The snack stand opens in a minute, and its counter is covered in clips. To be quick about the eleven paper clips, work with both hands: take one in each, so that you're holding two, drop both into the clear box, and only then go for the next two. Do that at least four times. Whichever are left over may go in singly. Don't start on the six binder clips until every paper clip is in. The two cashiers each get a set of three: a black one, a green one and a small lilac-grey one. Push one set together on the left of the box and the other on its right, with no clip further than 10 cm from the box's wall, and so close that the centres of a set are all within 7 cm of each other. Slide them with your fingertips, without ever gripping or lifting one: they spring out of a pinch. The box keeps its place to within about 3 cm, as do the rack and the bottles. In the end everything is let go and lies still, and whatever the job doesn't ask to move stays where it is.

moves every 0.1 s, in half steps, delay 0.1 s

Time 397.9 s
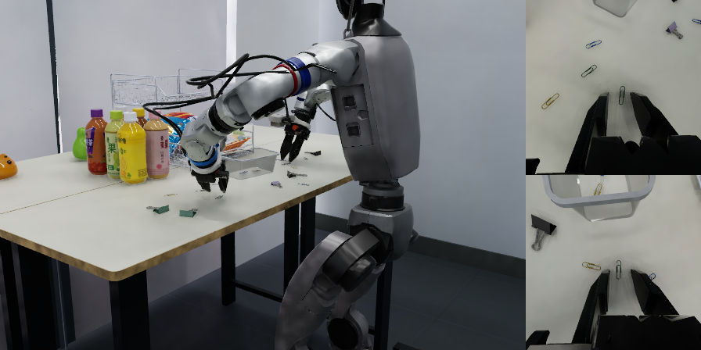C515 R514589619464589473444502583031e570533618 L474588541515577562597500477031e497528487

R503516496 L506520497
R503514496500498500491 L506516499498502498491
R503514496500500500491 L506516499498502498491
R503514494500500498473 L508512499498502498473
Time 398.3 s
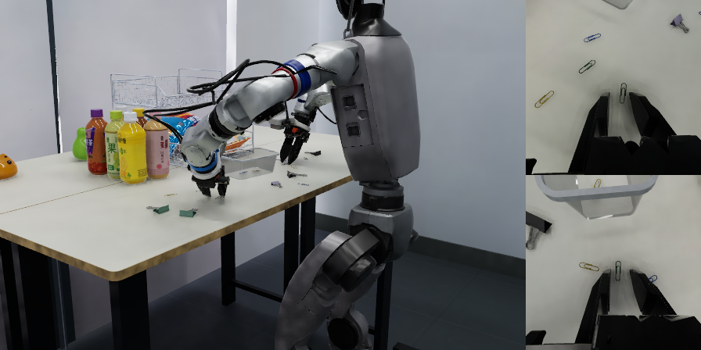C515 R513590619463589473443501582025e570534618 L474590541515577562597500477026e498530488

R506514497500502498477 L508510497498502498477
R508514497501502496490 L508512497498502498490
R508514497501502496494 L508512497498502498495
R508514497499502496494 L508512497496502497495
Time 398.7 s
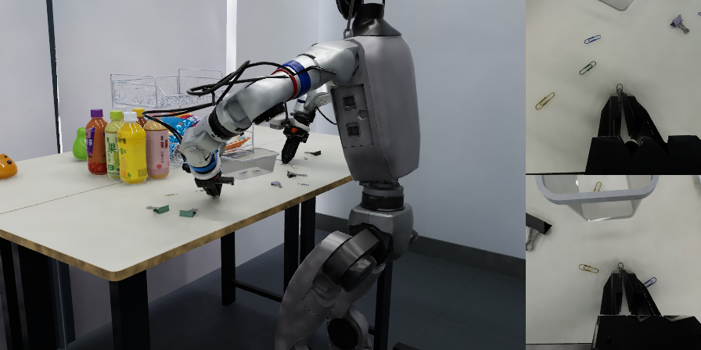C515 R513590618463589473443501582006e570534618 L474590541515577562597500476007e497530488

R508514497499502496494 L508510497496500497495
R508494497 L509492495
R508476497 L509472495
R509448495 L511446506
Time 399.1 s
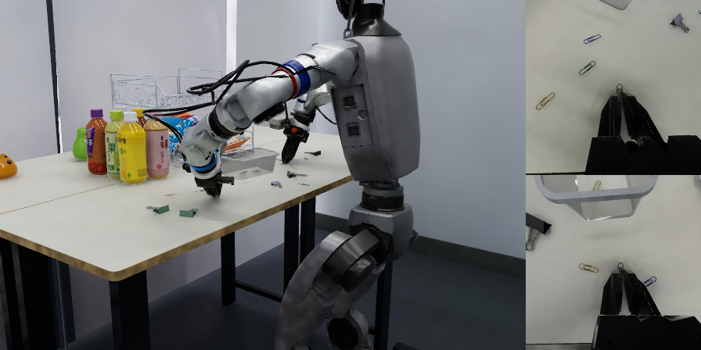C515 R514590619464590474444501583006e570534618 L475590541515578561597499476007e497529488

R497426492 L507424523
R495448491 L505444523
R497478490 L504470517
R497496492 L501488510
